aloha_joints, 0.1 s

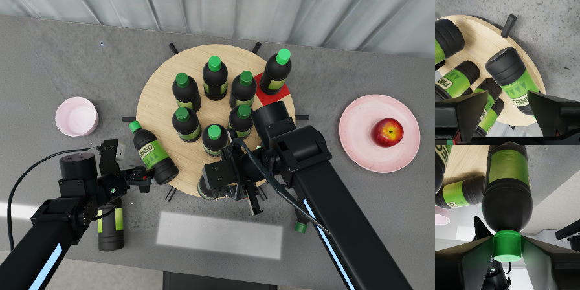R joints 20 121 99 -64 -44 -83, 349 5 246, -21 67 -71, -96 -27 2, 29. L joints 2 105 52 -12 26 -7, 377 190 143, 39 -43 -82, 4 89 -45, 57. Camera 314 1 853, 18 1 -98, 0 -100 -1
[0.030, 1.835, 0.904, -0.218, 0.452, -0.116, 0.66, 0.348, 2.117, 1.727, -1.123, -0.774, -1.456, 0.33]

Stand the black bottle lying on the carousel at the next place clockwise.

[0.048, 2.096, 1.395, -0.639, 0.341, -0.365, 0.67, 0.357, 2.146, 1.771, -1.107, -0.773, -1.421, 0.21]
